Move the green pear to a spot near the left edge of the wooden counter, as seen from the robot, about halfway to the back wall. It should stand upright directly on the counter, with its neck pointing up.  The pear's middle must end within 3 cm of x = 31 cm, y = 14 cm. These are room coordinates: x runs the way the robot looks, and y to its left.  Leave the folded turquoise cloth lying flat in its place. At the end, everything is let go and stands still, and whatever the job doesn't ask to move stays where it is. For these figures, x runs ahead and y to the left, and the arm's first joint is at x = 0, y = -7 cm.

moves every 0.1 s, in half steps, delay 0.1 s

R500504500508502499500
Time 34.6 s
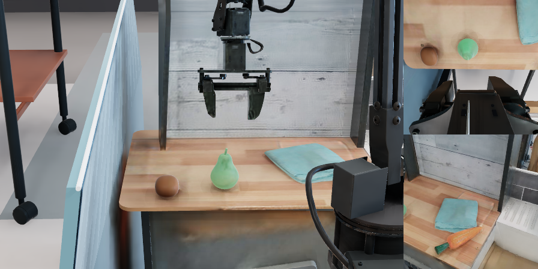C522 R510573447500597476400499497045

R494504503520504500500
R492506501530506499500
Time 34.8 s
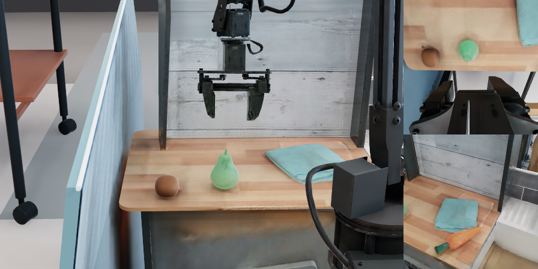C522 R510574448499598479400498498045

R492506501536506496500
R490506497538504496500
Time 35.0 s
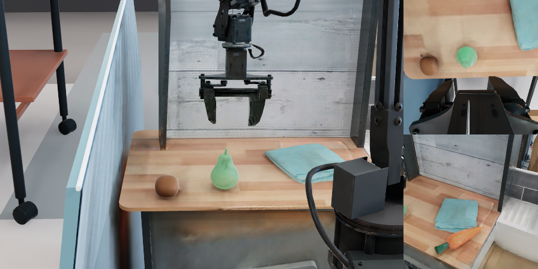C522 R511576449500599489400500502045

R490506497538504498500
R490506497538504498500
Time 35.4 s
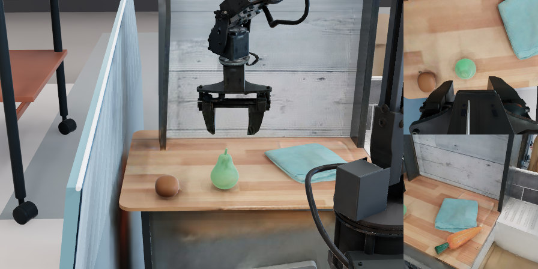C522 R511579449504599515400502508045

R488506497536502498500
R488500497522500500500
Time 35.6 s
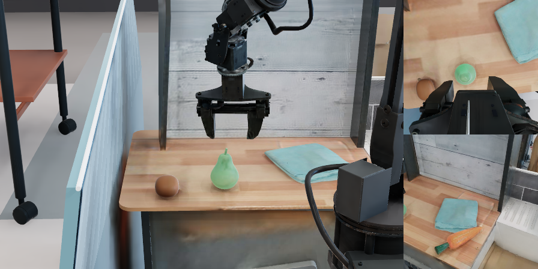C522 R511580449506596527401503511045

R485500495522498500500
R488504499532502501500
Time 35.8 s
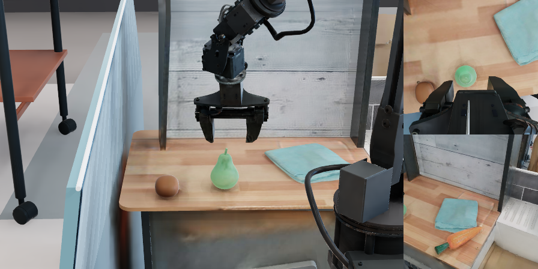C522 R510581449507594533401503513045

R487502495522498502500
R485500495516498500500
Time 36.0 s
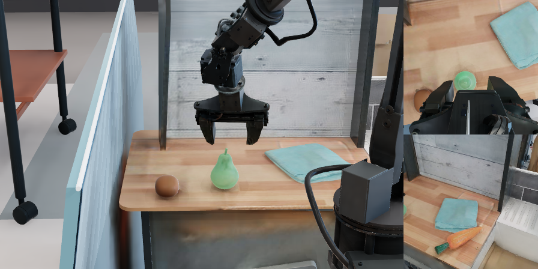C522 R510582449509590542401503515045

R488500499520502502500
R488500497514496503500
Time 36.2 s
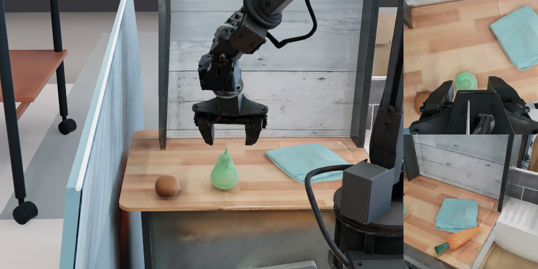C522 R510582449510587548401502517045

R488498497506494501500
R490494499
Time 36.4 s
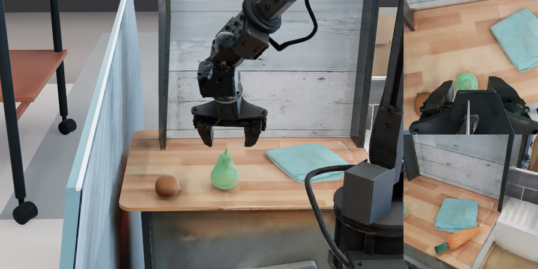C522 R510582449510586551401502516045

R492494499
R490494499
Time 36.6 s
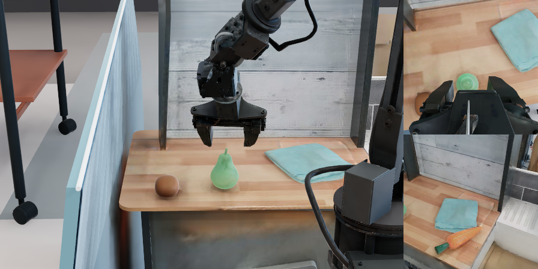C522 R509582449510586551401502516045

R490494499
R492494501
R492496501
R492494501
R492494501
R492494501
R492494501
R492494501
R492494501
R494496501
R496498500
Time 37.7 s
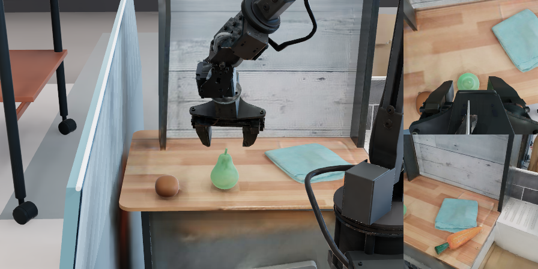C522 R509582449509585551401502515045

hold
R496498500
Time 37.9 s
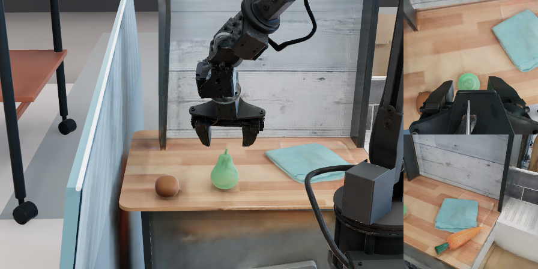C522 R509582449509585551401502515045

R496498500
hold
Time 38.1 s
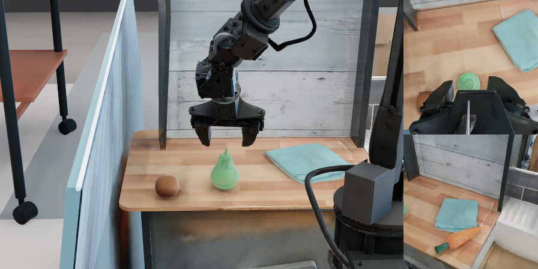C522 R509582449509585552401502515045

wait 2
R501508508
R500516516
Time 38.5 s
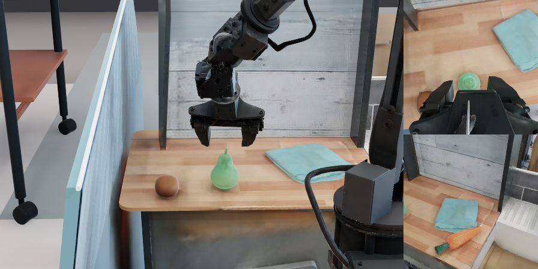C522 R508582449508585552401501514045

R504526516
R505534512
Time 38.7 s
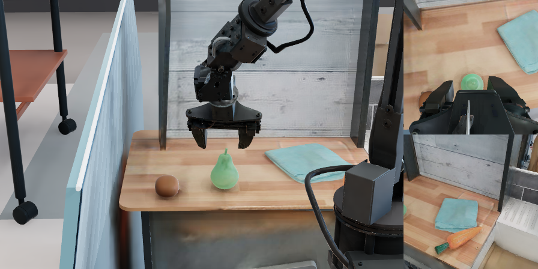C522 R508584449507585552401501512045

R507538507
R506538503
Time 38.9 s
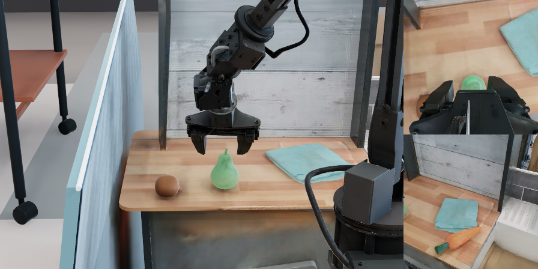C522 R507587451507585553401500513045

R506526501
R508522501
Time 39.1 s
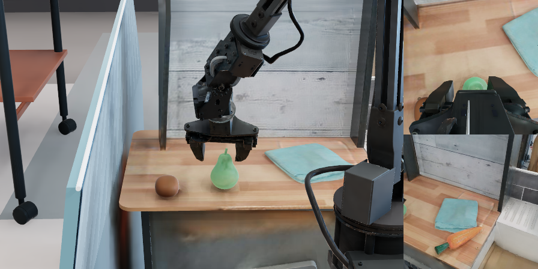C522 R507590451507584553401500513045

R506522501
R508524499
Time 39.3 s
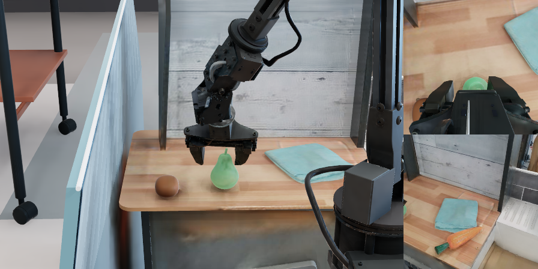C522 R507591452506584553401500513045

R508520499
R508514499
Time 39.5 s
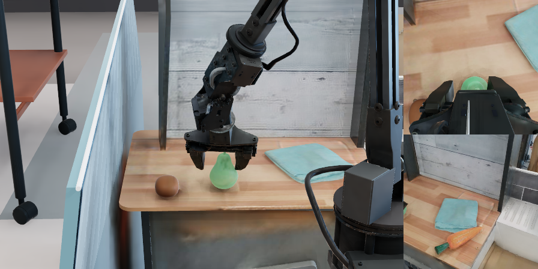C522 R507593452507584553401500513045

R508514499
R508516499
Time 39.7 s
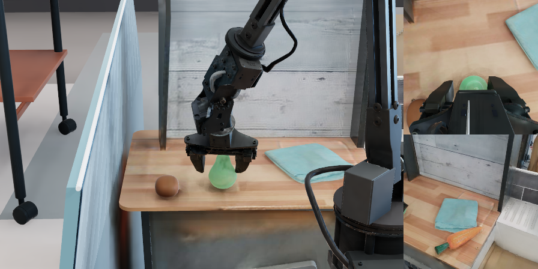C522 R507594452507584553401500513045

R508518497
R508512499
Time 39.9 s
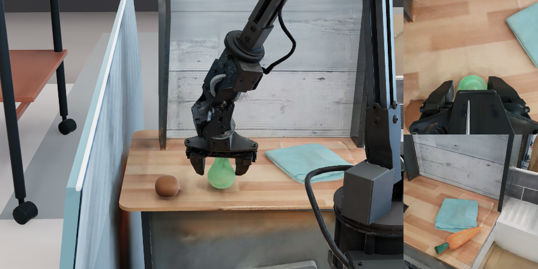C522 R507595452507584553401500513045

R506508499
R506504499
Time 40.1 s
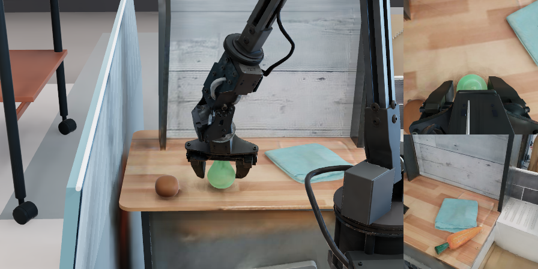C522 R507596452507584553401500513045

R506504499
R506502499
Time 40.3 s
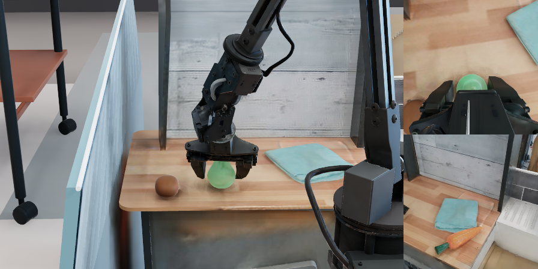C522 R507596452507584553401500513045

R506502499
R506504499
R506504499
R506502499
R506502499
R506504499
R506504499
R506502499
R506502499
R506504499
R506504499
R506502499
R506502499
R506504499
R506504499
R506502499
R506502499
R506504499
R506504499
R506502499
R506502499498502500480
R506504499498502500480
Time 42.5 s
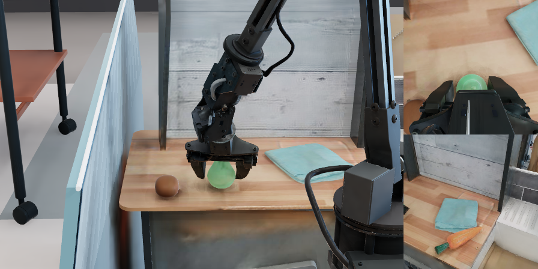C522 R507596452507584553401500513042

R506502499498502498486
R508502501498502498488
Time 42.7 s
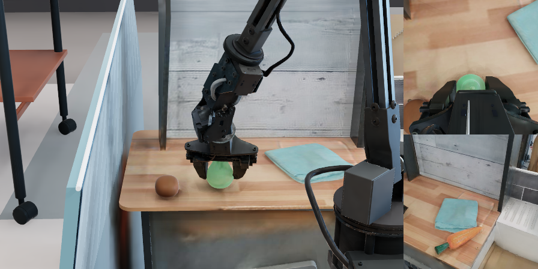C522 R507596452507585553401500513037

R506502501498504500489
R506502501500504500489
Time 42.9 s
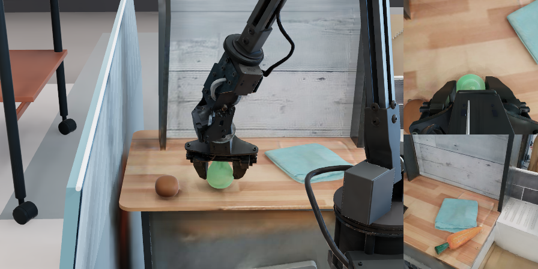C522 R507596452507585553401500513037

R508504499
R506504499
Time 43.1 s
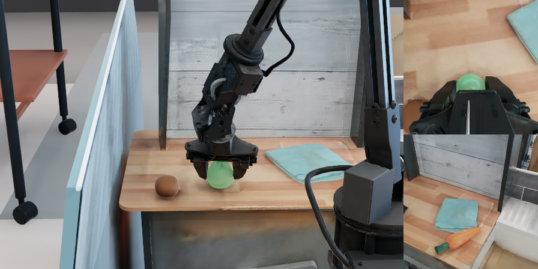C522 R507596452507585553401499513037

R506502499
R508502499
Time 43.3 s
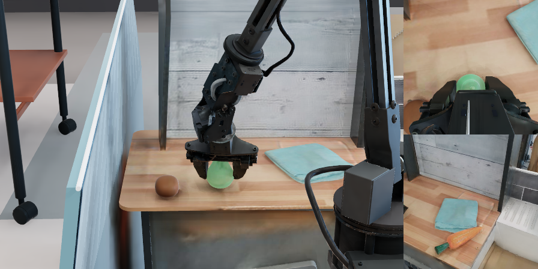C522 R507596452507585553401499513037

R506492501
R504480502
R485464516
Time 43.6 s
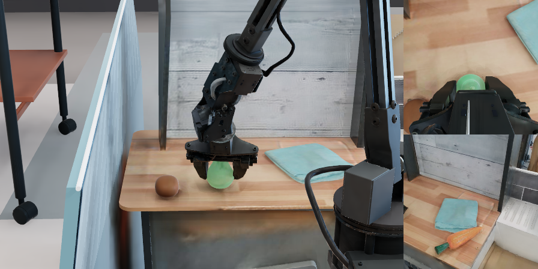C522 R507596451507585552401500513037

R467452531
R450464545
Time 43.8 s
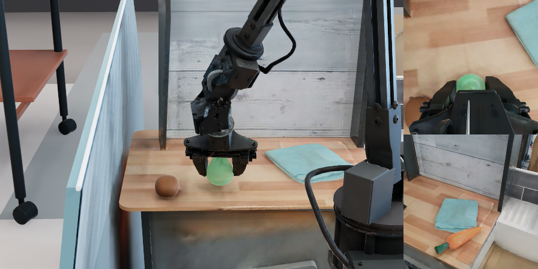C522 R506593452508586550401501513037

R448486547
R459500536
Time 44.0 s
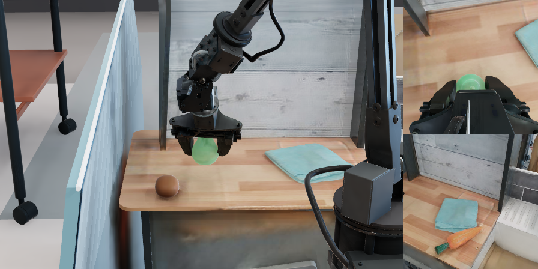C522 R500589458506585552401498514037

R470516525
R474522523
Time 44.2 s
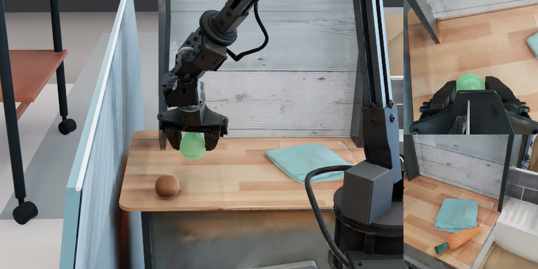C522 R496589461506585553401498515037

R478524520
R481520514
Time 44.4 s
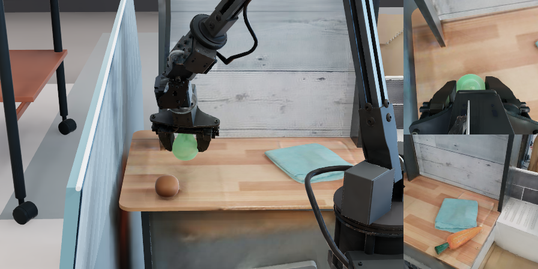C522 R494591464506585553401498515037

R489514509
R494514505
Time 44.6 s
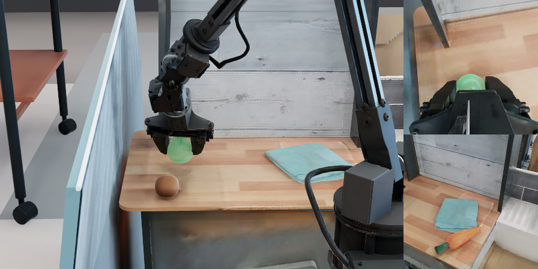C522 R492593465507585552401499514037

R496516504
R498516502
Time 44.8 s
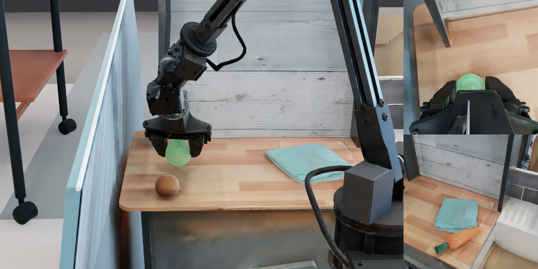C522 R491594465507585552401499515037

R498514504
R498512504
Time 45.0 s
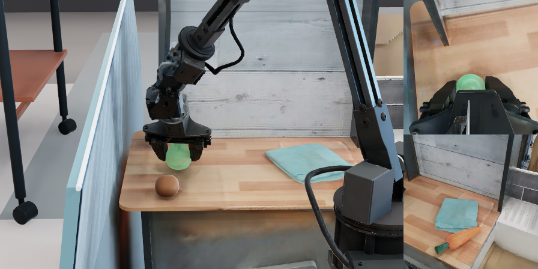C522 R492596465508585551401500515037

R498512502
R500512502
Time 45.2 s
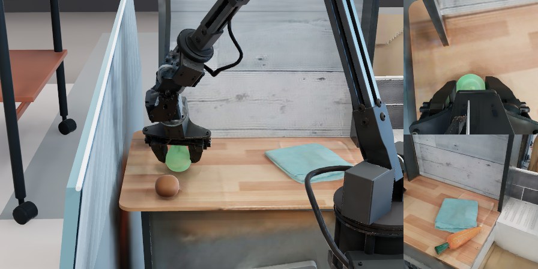C522 R491596466509585552401501515037

R500510502
R500510500
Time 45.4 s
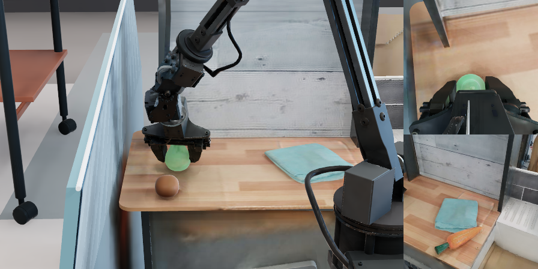C522 R491596466508585552401500515037

R502510498
R502510498
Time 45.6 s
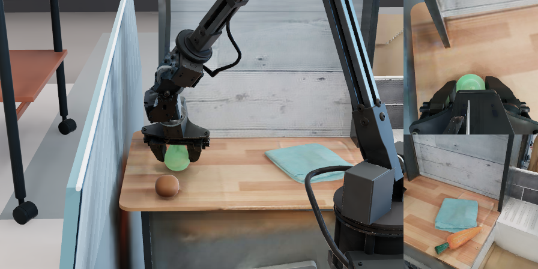C522 R491596466508585553401500515037

R502510498
R502510498
R502510498
R504510498
R504510498
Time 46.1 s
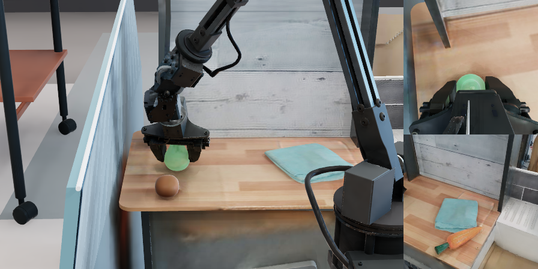C522 R491596467508585553401500515037

R502506498
R500504500
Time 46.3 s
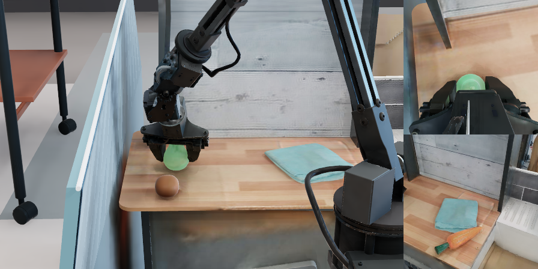C522 R491596467508585553401500515037

R500506500
R502506498
R502506498
R502506498
R502506498
R502506498
R502506498
R502506498
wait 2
R502506498
hold
R500502500498500500514
R500502500498500498509
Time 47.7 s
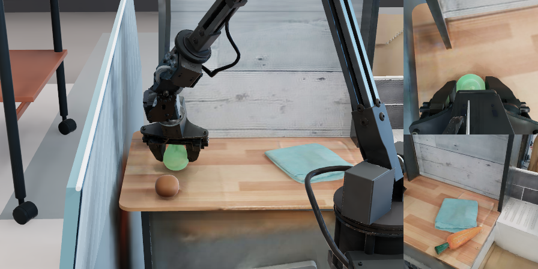C522 R490596467508584553401500515037

R500502500500500498506
R500496502
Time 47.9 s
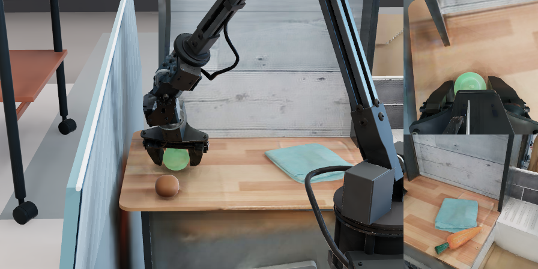C522 R491598466509585551401501516043

R500490502
R500490502
